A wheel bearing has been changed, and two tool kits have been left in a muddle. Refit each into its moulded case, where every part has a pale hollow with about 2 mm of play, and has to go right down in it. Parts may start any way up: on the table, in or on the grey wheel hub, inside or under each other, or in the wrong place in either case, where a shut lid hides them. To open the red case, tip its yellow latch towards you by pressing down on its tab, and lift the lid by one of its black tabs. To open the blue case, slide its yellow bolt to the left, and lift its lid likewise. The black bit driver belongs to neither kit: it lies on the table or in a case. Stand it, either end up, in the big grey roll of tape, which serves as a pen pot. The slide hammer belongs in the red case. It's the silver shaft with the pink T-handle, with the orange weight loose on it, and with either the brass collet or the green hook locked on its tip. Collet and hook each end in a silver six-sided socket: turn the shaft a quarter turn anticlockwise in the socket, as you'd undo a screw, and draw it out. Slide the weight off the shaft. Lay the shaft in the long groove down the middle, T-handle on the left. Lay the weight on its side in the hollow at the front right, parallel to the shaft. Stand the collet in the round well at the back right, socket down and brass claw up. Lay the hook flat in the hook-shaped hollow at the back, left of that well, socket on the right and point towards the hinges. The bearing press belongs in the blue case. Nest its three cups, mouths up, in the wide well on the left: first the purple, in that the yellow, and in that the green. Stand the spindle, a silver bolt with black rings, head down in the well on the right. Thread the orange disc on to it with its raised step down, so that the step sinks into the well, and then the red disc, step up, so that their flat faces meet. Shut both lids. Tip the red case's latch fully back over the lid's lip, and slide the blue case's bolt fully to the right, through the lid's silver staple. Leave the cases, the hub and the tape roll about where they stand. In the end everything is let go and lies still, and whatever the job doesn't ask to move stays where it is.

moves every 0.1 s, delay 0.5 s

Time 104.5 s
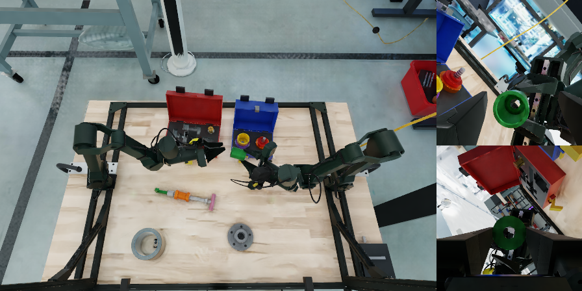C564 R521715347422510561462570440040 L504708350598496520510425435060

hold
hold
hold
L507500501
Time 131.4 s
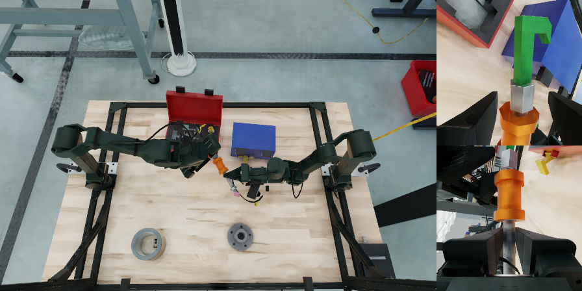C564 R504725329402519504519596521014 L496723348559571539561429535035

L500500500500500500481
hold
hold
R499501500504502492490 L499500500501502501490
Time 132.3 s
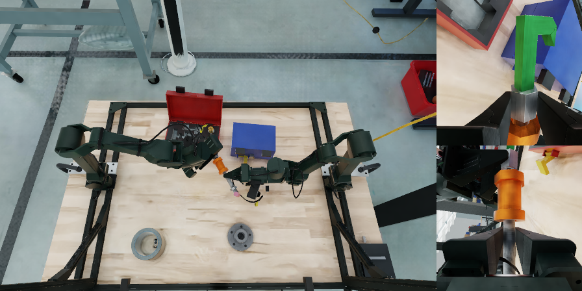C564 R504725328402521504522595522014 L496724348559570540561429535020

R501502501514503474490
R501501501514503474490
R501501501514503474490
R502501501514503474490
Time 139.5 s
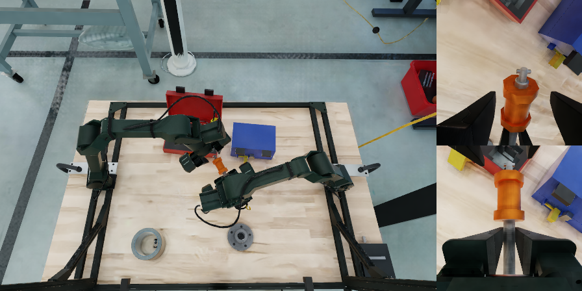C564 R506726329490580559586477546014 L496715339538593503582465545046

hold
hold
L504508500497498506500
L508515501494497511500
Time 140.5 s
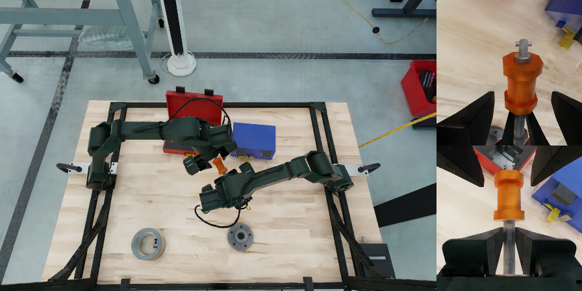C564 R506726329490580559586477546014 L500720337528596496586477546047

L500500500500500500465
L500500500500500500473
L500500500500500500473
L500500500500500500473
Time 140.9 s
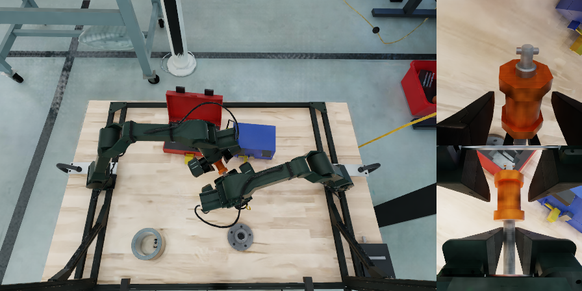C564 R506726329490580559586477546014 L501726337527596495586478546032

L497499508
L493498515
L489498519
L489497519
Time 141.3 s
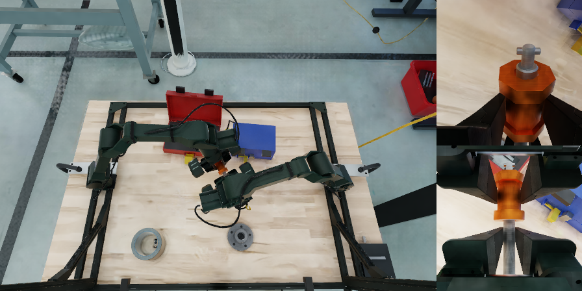C564 R506726329490580559586477546014 L501726337527596495586479546028

L489497520
L490497520
L489498520
L489498519
L490499518
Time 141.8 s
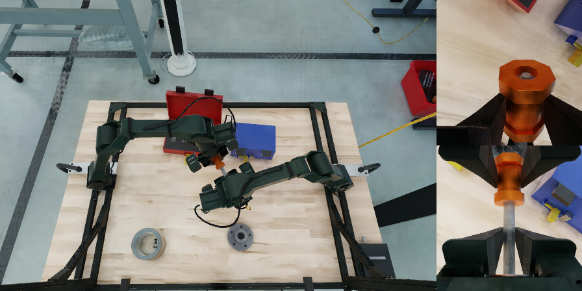C564 R506726330490580559586477546014 L498725344526596495586479546028

L491498516
L495498509
L499499503
hold
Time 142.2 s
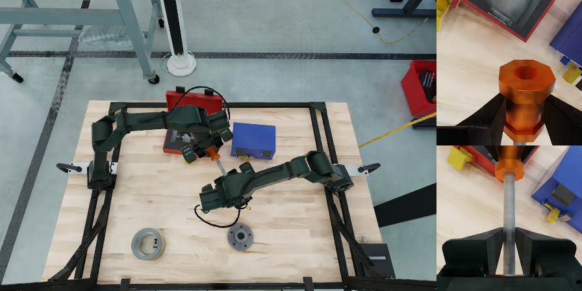C564 R506726330490580559586477546014 L493724352526596495586479546028

hold
hold
hold
R509499501 L498507506497486501490
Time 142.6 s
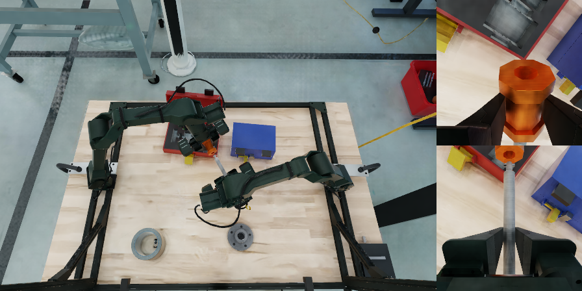C564 R506726330490580559586477546014 L491724356527596495586479546028

R517497503 L497514513493471502490
R525497503 L496522518489457502490
R529496503 L495525521488451501490
R524497503 L495526520488451501490
R516498502 L496524519489455501490
R508499500 L498522511493473500490
R503500500 L499520504497488500490
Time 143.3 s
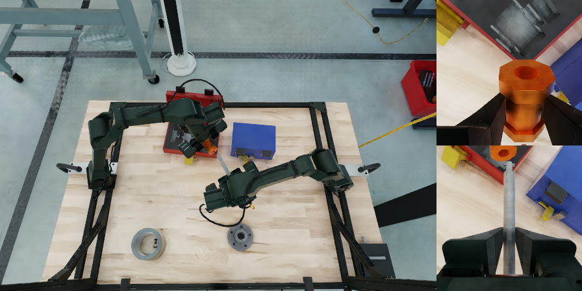C564 R511725331490580559586477546014 L490728360526596496566485573028

L499511501
L499504500
hold
hold
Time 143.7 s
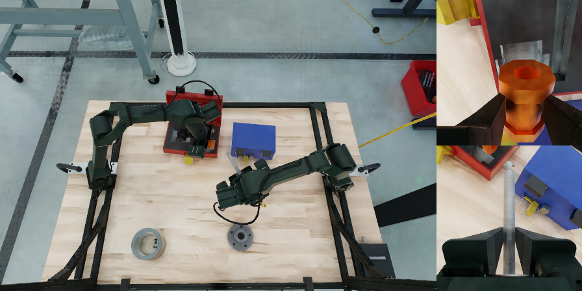C564 R519724331490580559586477546014 L489739367526596499512498599028

hold
hold
hold
L501500500
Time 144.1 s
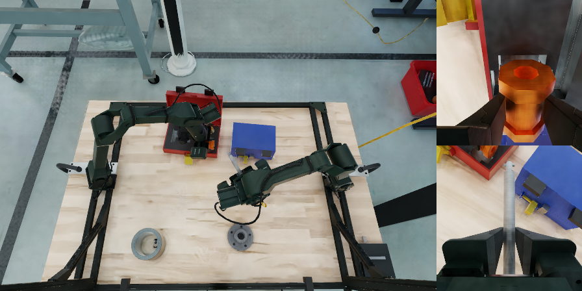C564 R519724331489580559586477546014 L489741367526596499511498599028

L501502500
L500504500
L500505500
L500506500
L500508500
L500510500
L500512500
L500513500
L500509500
L500503500
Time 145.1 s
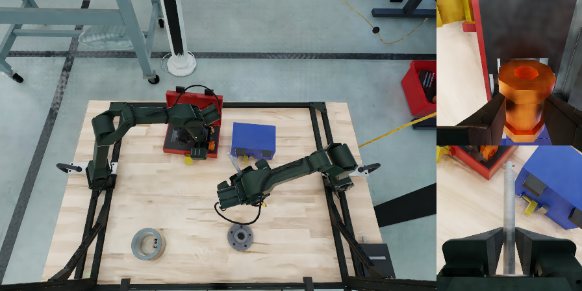C564 R519724331490580559586477546014 L489744367527596499511498599028

hold
hold
hold
hold
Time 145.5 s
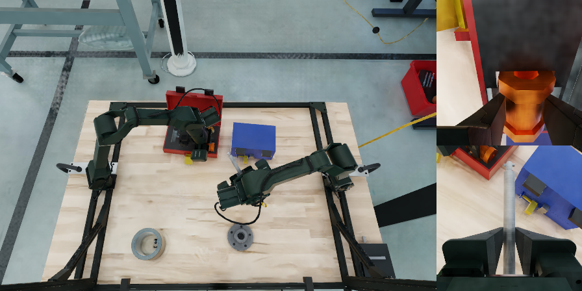C564 R519724331490580559586477546014 L489748367526596499511498599028

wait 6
R499497505498506512490 L500499500500500501514
R498495510496511524490 L500500499500500501509
R498493515493516535490 L499500500500500500507
R499492517491519540490
R499491519489519542490 L499489500
R499490519489519542490 L500476500
R499490518488518542490 L504468497501504493500
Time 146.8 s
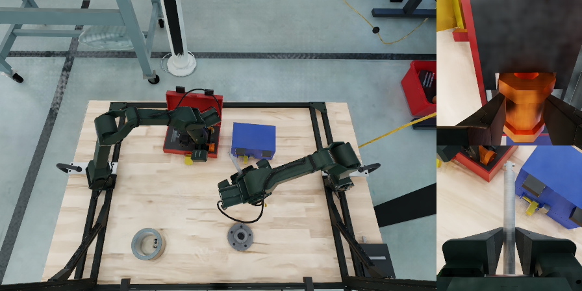C564 R518723333481579558591492540014 L489747367526597499511498599037

R500489518487518543490 L507467493503508485500
R500489518486517543490 L512472489506515476500
R500490519485516542490 L514476486509519470500
R500490519485514543490 L515479484511520467500
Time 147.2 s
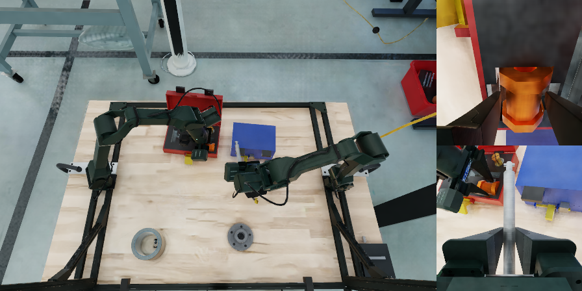C564 R518719341451566557584554509014 L489741367528596500512497599037

R501490519485513543490 L515478484513520467500
R501491514488510534490 L515477484515520468500
R500493510491507525490 L515477484517519468500
R500497506496503513490 L514477485519518468500
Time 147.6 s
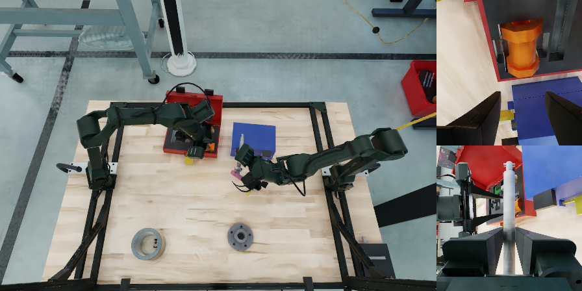C564 R517715348434546560545588483014 L493731363554584499526484595037

R500500502499501504490 L513477485521517468500
L513477484523516468495
L513478483524515468495
L510483487520512474500
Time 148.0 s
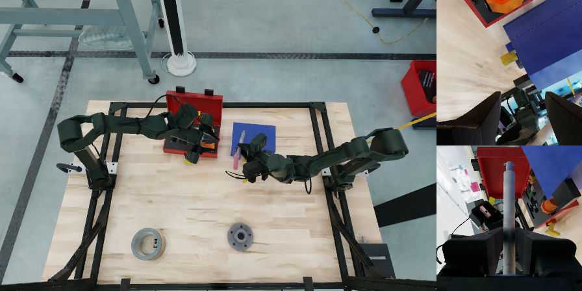C564 R517712354427521565493593463014 L501720357588547493535447577037

L507488491515508481500
L503495496508504491500
L501499499502501497500
hold
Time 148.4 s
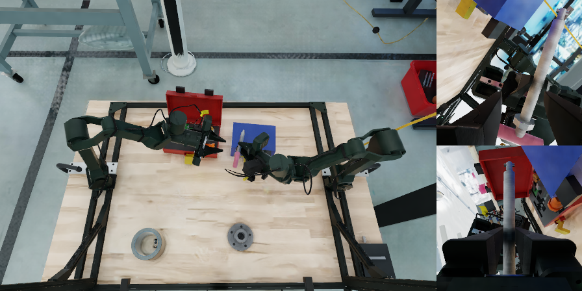C564 R517712354427520565491592462014 L506712351598513483521417551032

hold
hold
hold
L507501498
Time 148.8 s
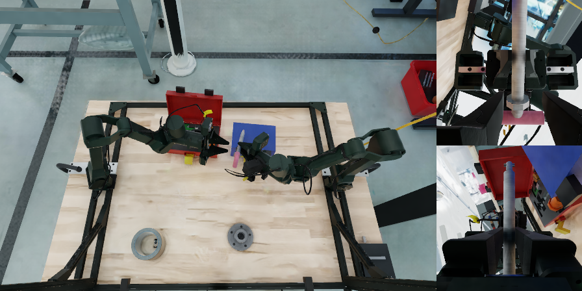C564 R517712354427520565491592462014 L508708349597499476509408538032

L514500496501500501500
L519499494
L519500495
L518500496
L516500496
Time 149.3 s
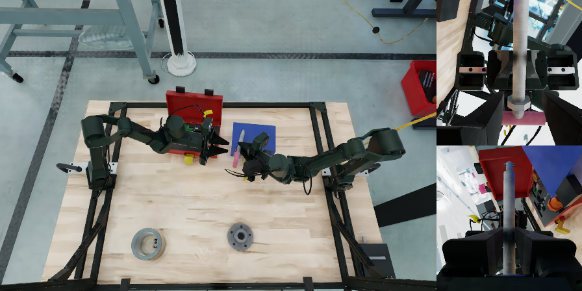C564 R517712354427520565491592462014 L509709349597499476509408538032

L509500498500500500468
L503499500500500500468
L500500500500500500481
L500500501500500500487
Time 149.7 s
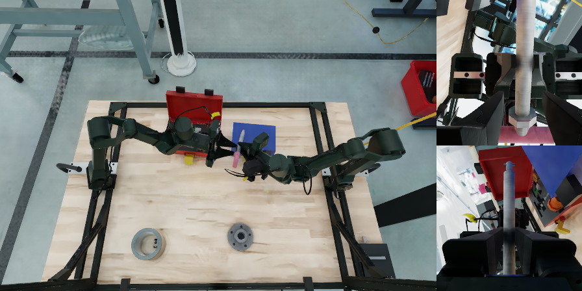C564 R517712354427520565491592462014 L517709346597500476510408538032

L500500500500500500487
L500500500500500500487
hold
hold
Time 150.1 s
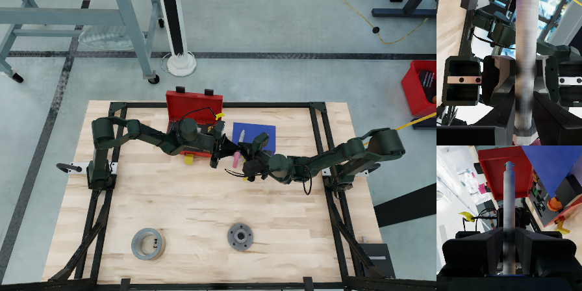C564 R517712354427520565492592462014 L519709346597500476510408538014

R501500500500500500516
R501500500500500500516
R501500500500500500513
hold
R509499493 L491501503503499501490
R517497484 L482503507506498503490
R519498483 L474511515520494509490
R517499486 L471517520532492515490
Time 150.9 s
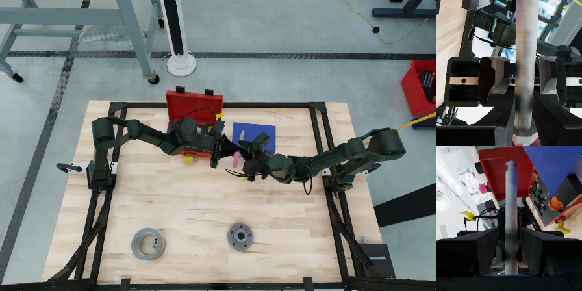C564 R517712354427519565491592462028 L519709346597501476510408538014

R509500492 L470521522539495520490
R503501497 L469520523540498522490
L469519522539504524490
L469519521537507526490
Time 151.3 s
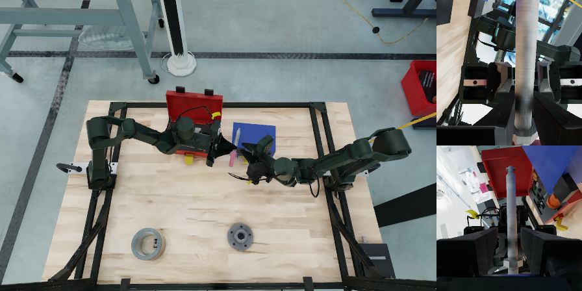C564 R522710349426519565491593463028 L513710348597508479514405528014

L470518521534513527490
L469518521532517528490
L469518521529521529490
L470518521527524530490
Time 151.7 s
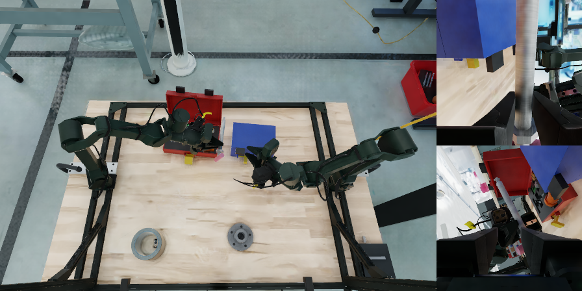C564 R524710348427519565491593463028 L498720358587549497546416470014

L470518520522528530490
L470517520518531530490
L470516519513533530490
L470516518510535530490
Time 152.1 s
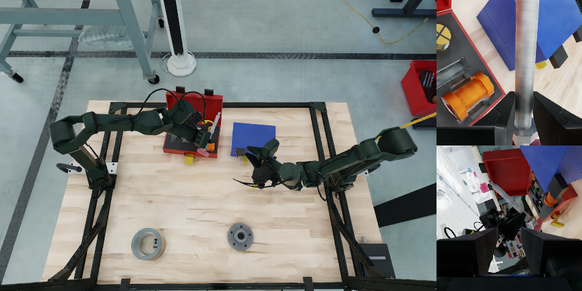C564 R524710348427519565491593463028 L487726365565576504558453433014

L472515518505534527490
L474515516501533524490
L484517510499521515490
L493517505500510507490
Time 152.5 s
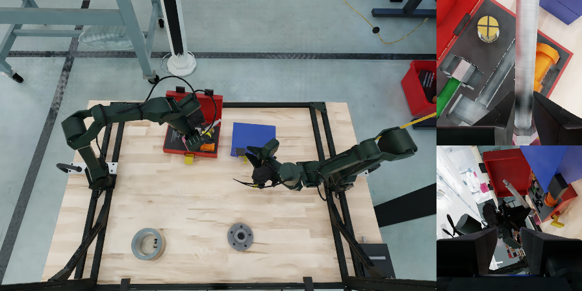C564 R524710348427519565491593463028 L473734374526596504527497404014

L499511501
L500503501
hold
hold
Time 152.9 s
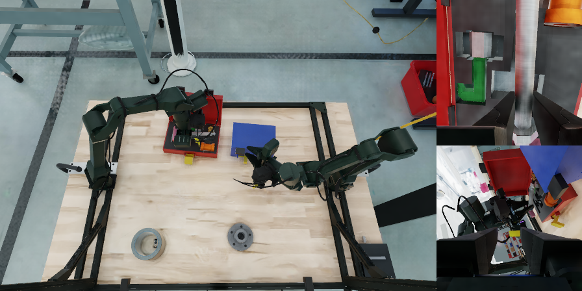C564 R524710348427519565491593463028 L464739379500600500490500401014

hold
hold
L500501500501500499490
L499502501503499499490
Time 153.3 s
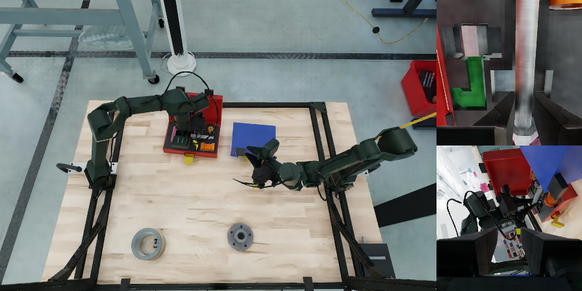C564 R524710348427519565491593463028 L465742379499600500489500401014

L499504500
L500504500
L499507500
L500508500
L500512500
L500514499
L500510499
